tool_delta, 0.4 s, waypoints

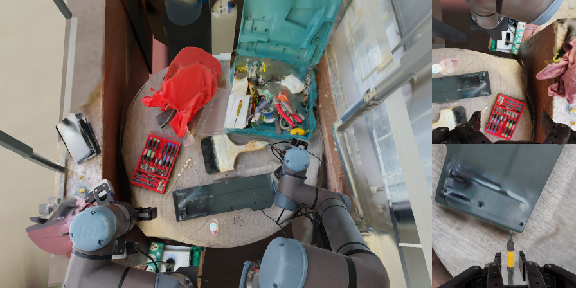R 309 1206 254, 19 97 12, -57 1 82, 28. L -229 888 60, -1 99 17, -100 0 -5, 87. Camera 1223, 0 96 28, 100 -1 0

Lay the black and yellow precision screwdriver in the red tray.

R500500500500500500501 L499503499500500500501
